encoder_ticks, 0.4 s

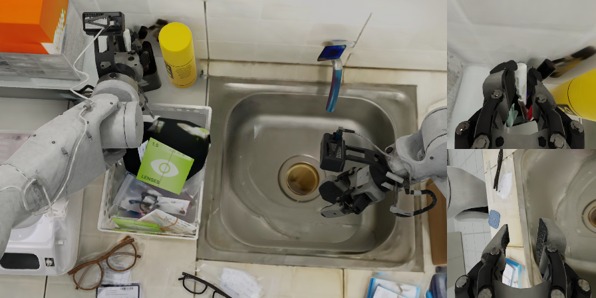R joints -1 -35 -9 -78 33 -53 73, 377 -190 140, -32 70 -64, 81 -15 -57, 38. L joints -7 -69 35 -64 -43 30 12, 701 187 142, 87 1 -49, 3 -100 4, 12. Camera 235 -3 1118, 24 0 -97, 1 -100 0
2038,1647,1944,1163,2422,1446,2878,38,1972,1265,2445,1315,1555,2394,2189,12

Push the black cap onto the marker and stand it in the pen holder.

2038,1647,1944,1163,2422,1446,2878,38,1994,1258,2445,1337,1558,2385,2197,0
